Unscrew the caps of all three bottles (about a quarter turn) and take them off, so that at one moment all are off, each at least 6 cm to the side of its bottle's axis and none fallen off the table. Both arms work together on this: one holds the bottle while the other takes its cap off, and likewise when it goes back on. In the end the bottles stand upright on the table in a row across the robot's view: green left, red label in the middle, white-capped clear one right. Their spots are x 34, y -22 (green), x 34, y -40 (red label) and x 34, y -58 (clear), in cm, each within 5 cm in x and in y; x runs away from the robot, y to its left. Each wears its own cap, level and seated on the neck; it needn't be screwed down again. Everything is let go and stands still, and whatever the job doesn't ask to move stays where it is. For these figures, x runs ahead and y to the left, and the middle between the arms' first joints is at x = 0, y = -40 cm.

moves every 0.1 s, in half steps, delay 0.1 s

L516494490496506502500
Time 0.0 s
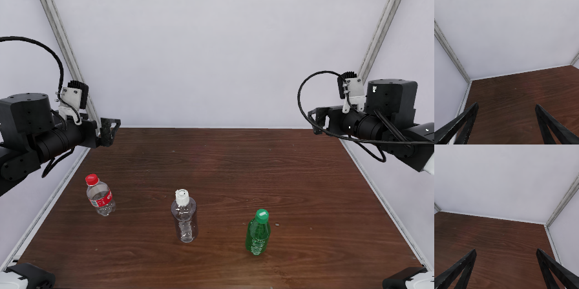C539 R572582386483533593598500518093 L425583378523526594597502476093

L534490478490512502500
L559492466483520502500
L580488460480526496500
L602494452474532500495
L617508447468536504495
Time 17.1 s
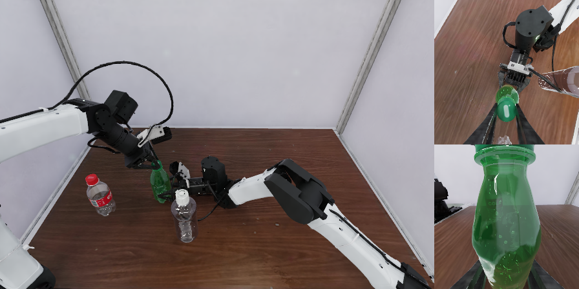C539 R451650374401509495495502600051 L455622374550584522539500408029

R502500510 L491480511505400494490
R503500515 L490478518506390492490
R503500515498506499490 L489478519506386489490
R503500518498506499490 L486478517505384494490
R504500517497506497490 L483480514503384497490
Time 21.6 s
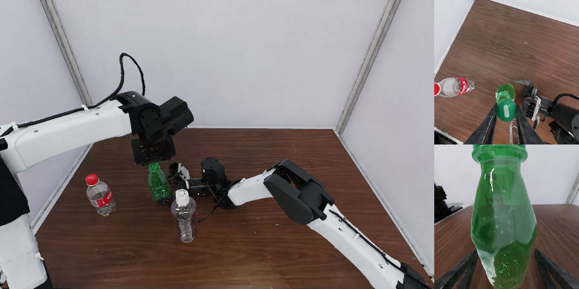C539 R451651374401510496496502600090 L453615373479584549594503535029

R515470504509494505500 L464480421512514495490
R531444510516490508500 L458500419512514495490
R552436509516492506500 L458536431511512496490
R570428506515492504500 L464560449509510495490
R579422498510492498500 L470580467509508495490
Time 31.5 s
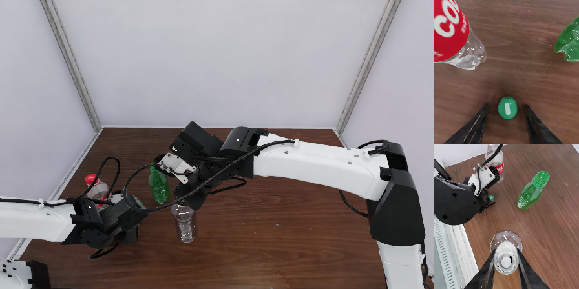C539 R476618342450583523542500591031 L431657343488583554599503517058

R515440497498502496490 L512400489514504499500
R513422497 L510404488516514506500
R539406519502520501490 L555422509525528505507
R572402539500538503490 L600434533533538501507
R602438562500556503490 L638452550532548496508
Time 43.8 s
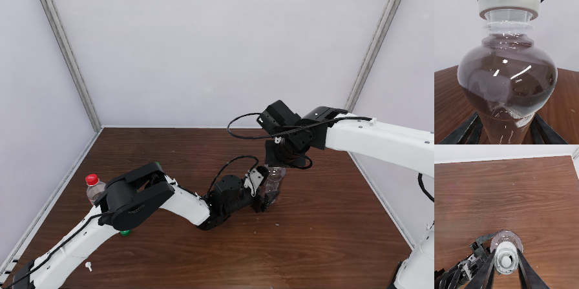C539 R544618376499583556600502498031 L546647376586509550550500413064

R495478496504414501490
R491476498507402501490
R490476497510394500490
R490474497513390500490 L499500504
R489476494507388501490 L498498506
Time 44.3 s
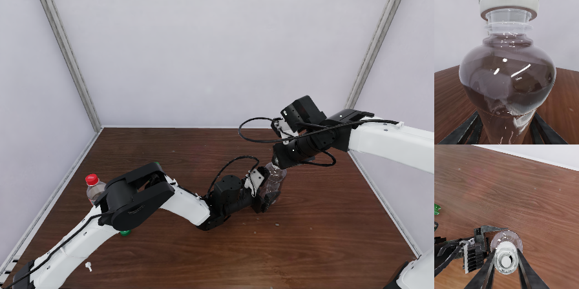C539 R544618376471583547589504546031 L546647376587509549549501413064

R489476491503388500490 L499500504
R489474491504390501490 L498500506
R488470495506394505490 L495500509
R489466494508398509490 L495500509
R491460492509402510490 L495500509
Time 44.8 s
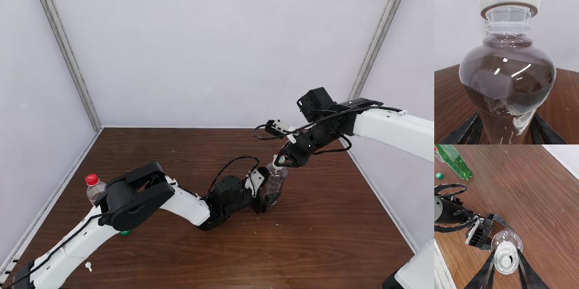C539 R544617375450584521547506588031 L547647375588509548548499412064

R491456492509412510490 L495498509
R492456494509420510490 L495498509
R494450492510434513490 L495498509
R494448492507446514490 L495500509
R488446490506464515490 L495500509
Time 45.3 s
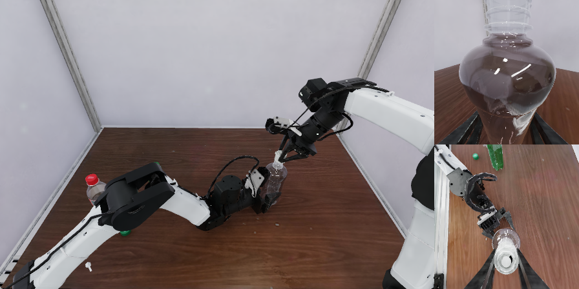C539 R546613375446584500507505600031 L546647375587509548548499412064

R482444490504476517490 L496500507
R479454491504488511490 L498500506
R478460495502494507490
R476468501502496507490
R479474506505498507490
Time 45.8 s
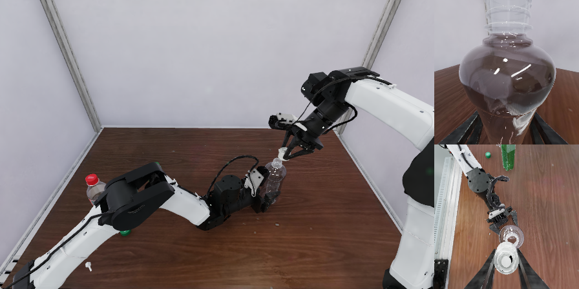C539 R546609373447585495500506600031 L546647376587509549549499413064

R474490515506496508490
R471502523509496510490
R470502524508496512490
R471500523508496512490
R472496518508496512490
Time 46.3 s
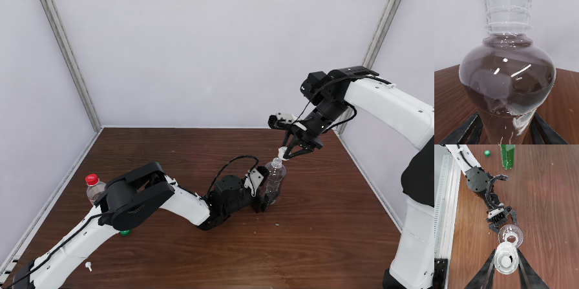C539 R546610374447585496500505600031 L546647376586509549550499413064

R474492515507496511490
R474492512507496511490
R474490512507496511490
R474490512507496511490
R474490512505496512490
R474490512505496512490
R474490512505496512490
R474490512505496512490
R474490512505496512490
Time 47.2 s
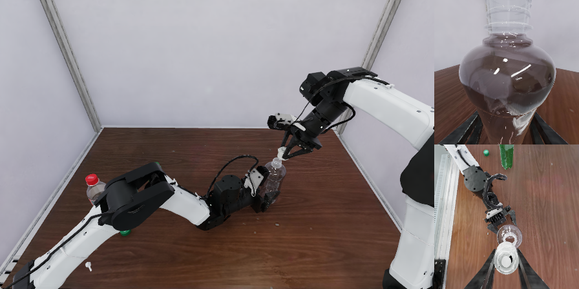C539 R546610374447585496500504600031 L546647376586509550550499413064

R475490511504496511490
R479490506504498511490
R485488503504498508490
R489486501502500507490
R491488498
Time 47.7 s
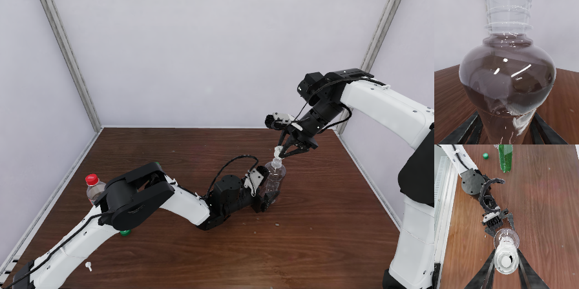C539 R544610376445584497499502600031 L546647376586509550550499413064

R493488496
R493488496
R493488496
R493488496
R493488496
R494488498
R496490499
R497490500
R497490500
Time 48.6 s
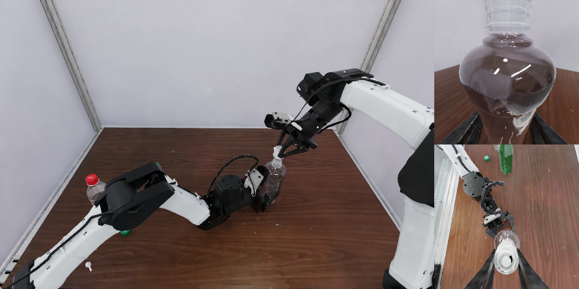C539 R543610376444583497499503600031 L546647376586509550550500413064

R497490500
R499490502
R499492502
R499490502
R499492502
R499492502
R499492502
R499492502
R511490515502506504490 L500500500500500500530
R524488528502512507490 L500500500500500500530
R542498556503522513490 L500500500500500500528
R557510579504528514490 L500494500
R565556591506524508490 L495466496504500493500
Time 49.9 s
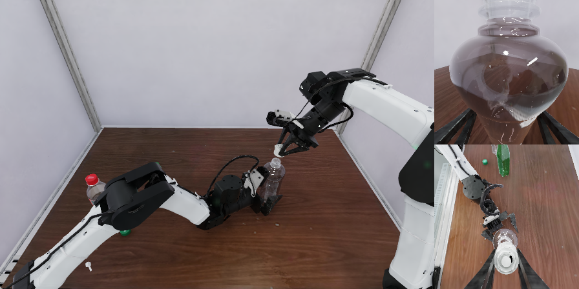C539 R546609380440580501505502600031 L545648377586512550550500414092

R562604585506516499490 L491442492505500491500
R551652571501508493490 L471434481504500493500
R545672561502502488490 L455426470502500494500
R545664558506502489490 L441410461504500493500
R552652559510504491490 L439396460505502491500
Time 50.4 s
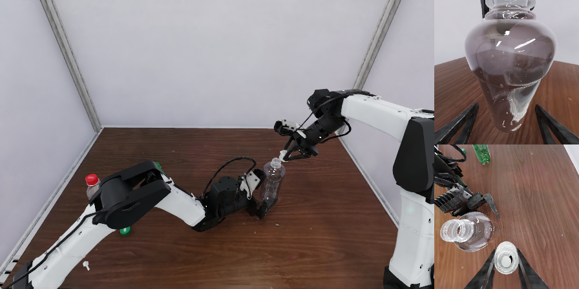C539 R554632391441581503513506599031 L539648373585517550551500414092

R547628552509510492490 L431416458497500503500
R541610542508514494490 L421440458489498517500
R528588529506510492490 L404450459484496526500
R523576519505508494490 L390452461481494529500
R511562512505504494490 L377456463480492530496
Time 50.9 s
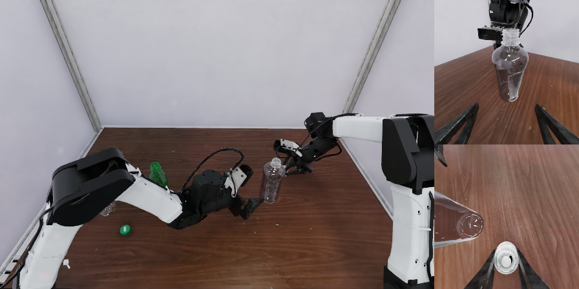C539 R558651396441581507517504598031 L524639366582530549552500414092

R502556501502500494490 L373460465479492532500
R501542498501500493490 L366470464476492535495
R506530499501502493490 L361480460473492535500
R508526496498502493490 L354488457472492537500
R511524493498502493490 L349494453471492538500
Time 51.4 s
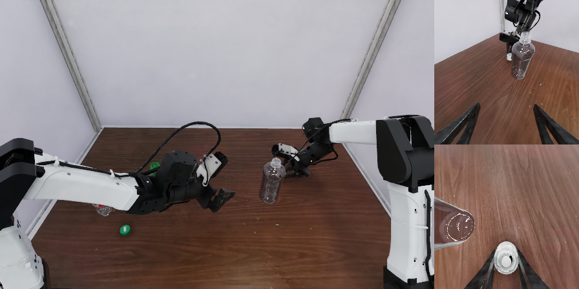C539 R557655397441580509517501599031 L500628362571549551558501419087

R511524493496502492490 L345496449469492537500
R511524493496502492490 L342498447469494537500
R512524492496502492490 L345480449472494531494
R512522492496502492490 L351460451475494524494
R512522492496502492490 L350460449475492521493
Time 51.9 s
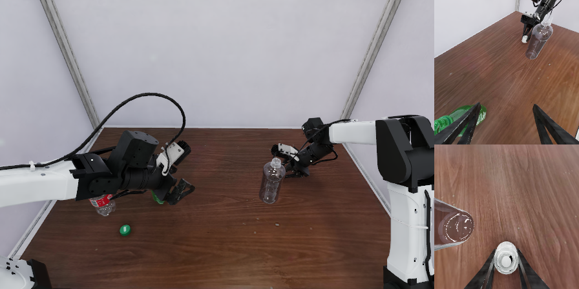C539 R557655397441580509517501599031 L470619358555566551566502425082

R512522492496502492490 L352456450477490518500
R512522492496502492490 L353462448479488513500
R512522492496502492490 L354472447479488513500
R509520492495502493490 L365476450478488511500
R507516495 L376474452481488507500
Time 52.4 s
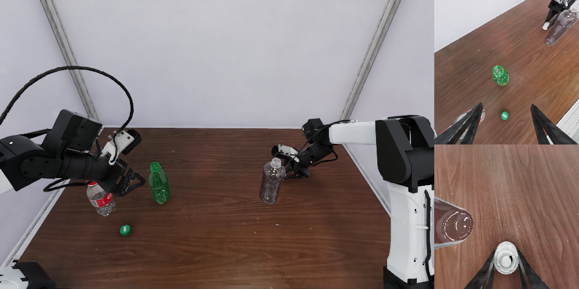C539 R558657397443582509518501598031 L439609354540575553578503437079

R503510497 L391474456482490506495
R503506497 L401476459485490503495
R501504498 L413486470482492500495
R500504497 L423496477480492499500
R500504497 L439504486481492497500
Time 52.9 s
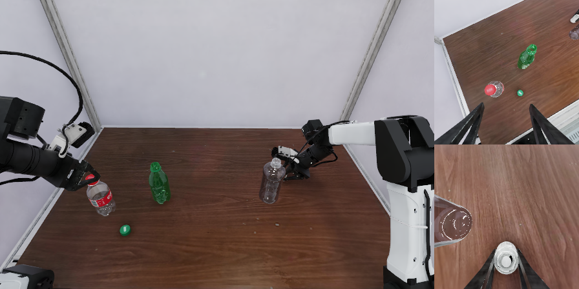C539 R559657397444582509518502598031 L414604351526581553588502453073

R500504497 L452506492485492496500
R500504497 L483530512492494494500
R501504498 L507552529498494493500
R500504497 L523554532502498491500
R500504497 L523546529502498491500
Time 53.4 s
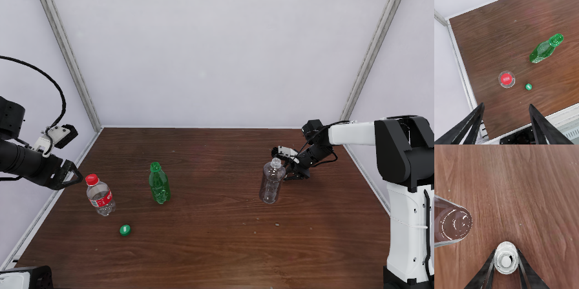C539 R559658397444582509518502598031 L407611352522585547591499459073

L515520526505496494500
L512508520505498494500
L508506515504500495500
L504508511504502495500
L504510508
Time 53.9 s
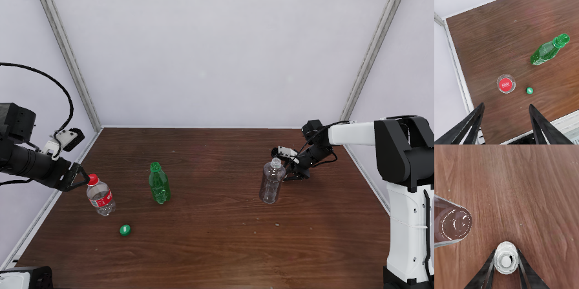C539 R559658396444582509518502598031 L408612354522584550592500460073

L506510505
L509510505501504496500
L510508503501504496500
L510508503501504496500
L510508503501504496500
L510508503501504496500
L510508503501504496500
L510508503501504496500
L510508503501504496500
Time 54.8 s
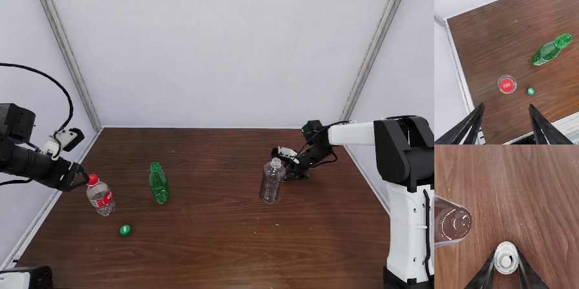C539 R559658396444582508518502598031 L407613355521584550592501460073

L510504503501504496500
L510500503
L509498502
L509500502
L507500501
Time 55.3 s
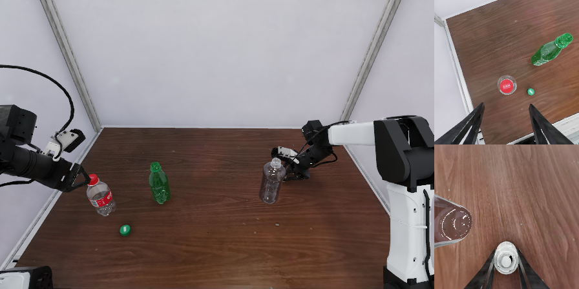C539 R559658396444582508518502598031 L408613355522584550591500459073

L507500501
L508500499
L508500499
L508500499
L508500499
L507500501
L507500501
L504500501
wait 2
L509508505498500496500
L516514508498498493500
L519526524497498495500
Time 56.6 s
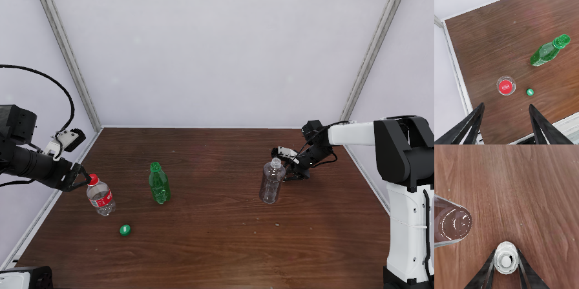C539 R559658396444582508518502598031 L408614356523583550591499458073

L520536535498498496500
L516538540500496497486
L511540537503494497486
L507526529504492498488
L502516525506492499500
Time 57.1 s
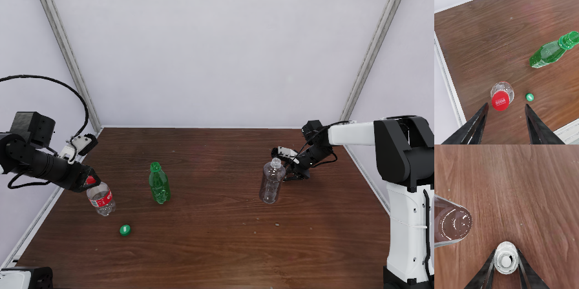C539 R559658396444582508518502598031 L412622360526584548590496457059

L500506518503494500500
L498502512503494500500
L489502507502494504500
L482500506503496505500
L483500504502494504500
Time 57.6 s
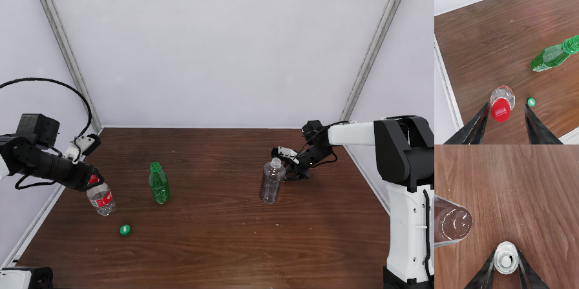C539 R559658396444582508518502598031 L413623362527583549590497457057

L485502503501496506500
L487502503
L489502501
L489502501
L489502501
L487502503
L489502501
L489502501
L489502501
L489502501
L489502501
L489502501
L492502501
L494500501
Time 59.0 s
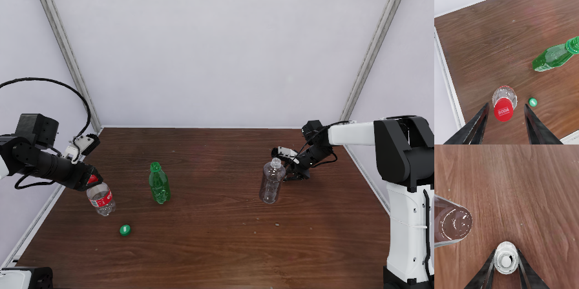C539 R559658396444582508518502598031 L411623362525583550591499458057

hold
hold
hold
R502500501500500500527 L500500500500500500460
R502500501500500500527 L500500500500500500460
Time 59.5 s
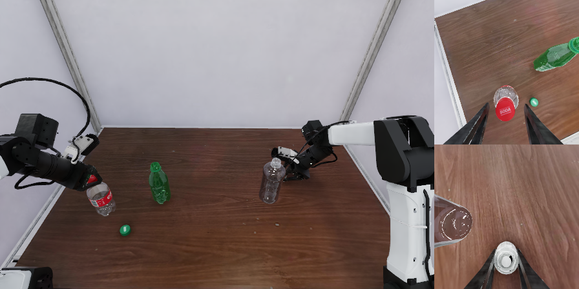C539 R559658396444582508518502598032 L411623363524583550591499458043

R502500501500500500526 L500500500500500500460
R500498503 L500500500500500500472
R500500503 L500500500500500500472
L500500500500500500472
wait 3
R514462509504500501500
R528428513507502501500
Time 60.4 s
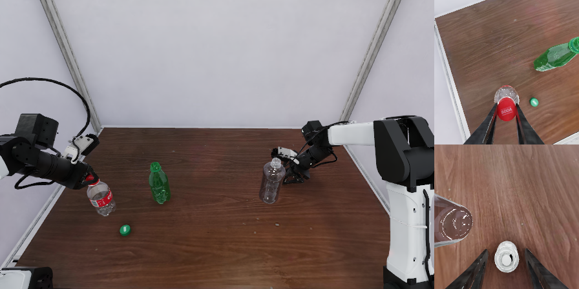C539 R559658396444583507518503598057 L411623363524583550591499458029

R535404511507502501500 L499480494498500499490
R538384514512500502500 L500460487496500499490
R541384488506512499500 L502436486496504499490
R542394459498522496500 L506414489498508499490
R523390444504532495506 L543418476498532499490
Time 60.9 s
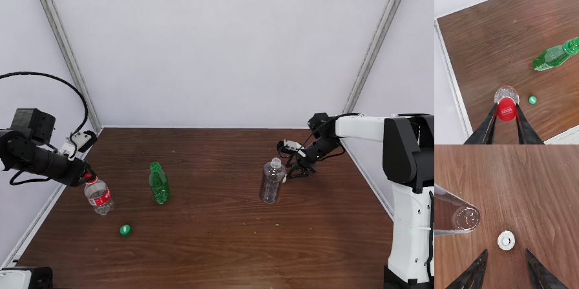C539 R563647395445583508522505597057 L410616362523583550591500458029

R510390441512538495506 L582430461494556498490
R504398433512546495507 L618452445493572496490
R499402432513550497500 L638462438492578494490
R493420424510552500505 L640472437494574495490
R490436421509554505500 L638472443495570493490
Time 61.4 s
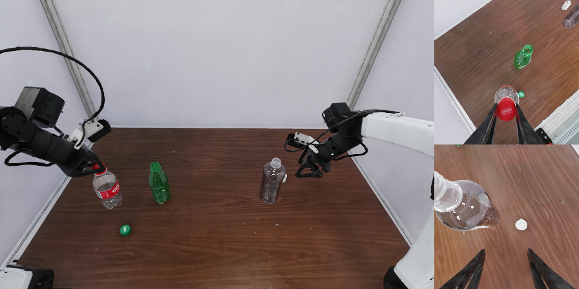C539 R564630378452585521544502590067 L427607356538585537570500428029

R476460420511556509506 L642470454497568495490
R461474421513556513500 L644468461496568492490
R444490433519554518506 L645468475498566493490
R436496449525554523500 L645468485496564492490
R428504471531550528505 L639474501496560492490
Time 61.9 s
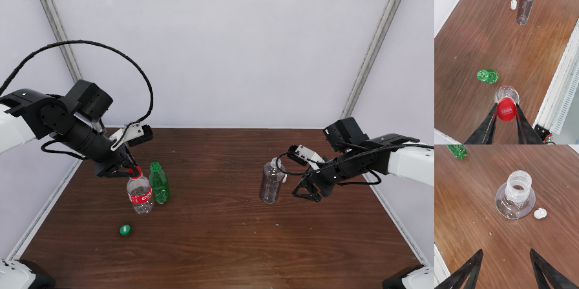C539 R555629356456583534563502577075 L454604353549585517535499406029

R422504487536548532500 L636478512496556492490
R414510507540542536505 L626486521496552492490
R404512519542538537500 L619492523496550492490
R401498535548532542505 L607498524496548492490
R398484545551528545500 L600502523495548493490
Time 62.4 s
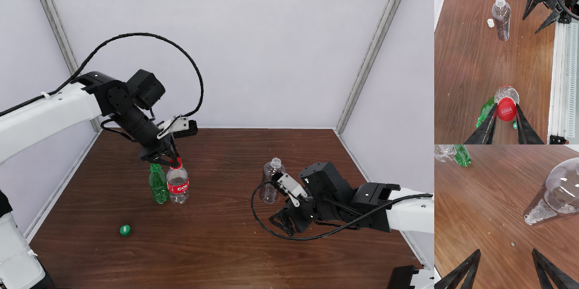C539 R539642346454574549572499569081 L477605363552585503507499400029

R403464554557518547500 L590508517492546494490
R403448557561510548500 L582512511492544494490
R405440561560504550505 L565520500491542495490
R406434560559502551505 L553524489490538497490
R398414569556496557505 L535536495492530494490
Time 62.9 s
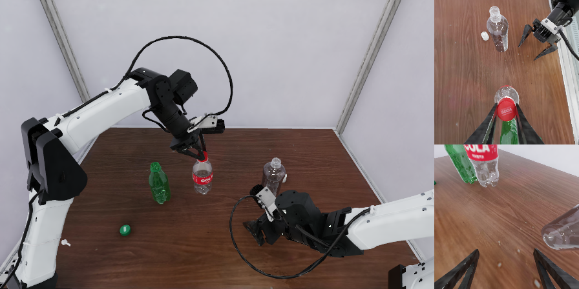C539 R523649351445555563574495568087 L492611373552585492485500401029

R391392575559490564500 L522550502494524492490
R400390573554488563500 L511534493496516489490
R408386570552488559500 L513512490499512486490
R431394565544492550500 L512502489500508487490
R447408557538496542500 L513480490503506484490
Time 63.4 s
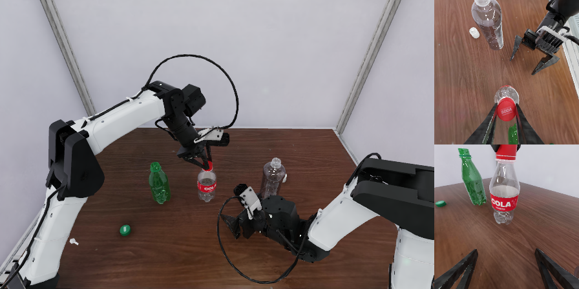C539 R508648359432531567570497572089 L493623374550585486477498403029

R459418549530498533500 L512470489503504484490
R467428543525500526500 L509470486500504487490
R480434533516502524500 L510484488498504490490
R487436528512504526500 L509498489494504495490
R504460514509508518500 L507500488492504494490
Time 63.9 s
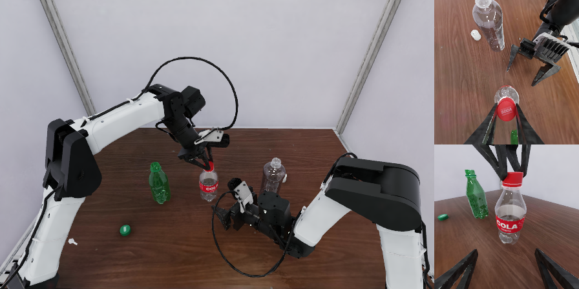C539 R503645363429521567568498573089 L494623375552584487476500403029

R516480503504510511500 L507498485492504494490
R516480503505510509500 L507498485491502495490
R516478506505510509500 L507498485491502495490
R508470509508508512500 L506498484491502495490
R505466509508506512500 L506498484491502495490
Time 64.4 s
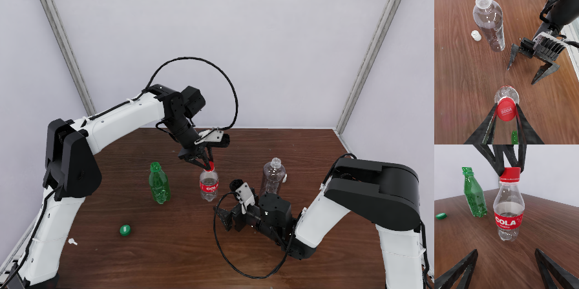C539 R505647363430523568570498572089 L494623375552584487476501403029

R504466508508506512500 L506498484491502495490
R504466508508506512500 L506498484491502495490
R504466508508506512500 L506498484491502495490
R504466508508506512500 L504498485493502496490
R504466508508506512500 L503498487494502498490
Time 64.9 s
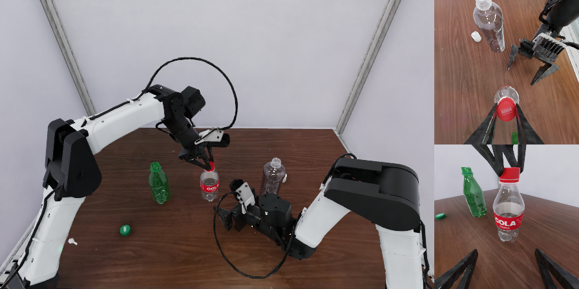C539 R505647363431522569570498571089 L495623375554583486475500403029

R502468507508504512500 L502498488
R502472504507504511500 L502498488
R500480503505502507500 L500498490
R500488500 L500498490
R500490500 L500498490
